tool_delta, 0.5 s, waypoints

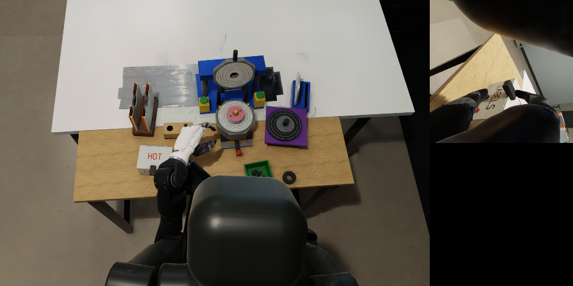R -144 1094 348, -93 35 11, -27 -86 44, 34, tips -19 81 182, -20 132 191, -27 87 128, -44 92 126, -64 97 121. L 9 1035 469, 72 65 24, -5 -31 95, 28, tips -2 102 164, -4 154 169, 13 111 115, 30 104 112, 46 110 111. Camera 1180, 1 92 40, 100 -1 0

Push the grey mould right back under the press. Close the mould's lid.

R489486372535515496504t500500500 L505520470497501502506t500500500i500500500
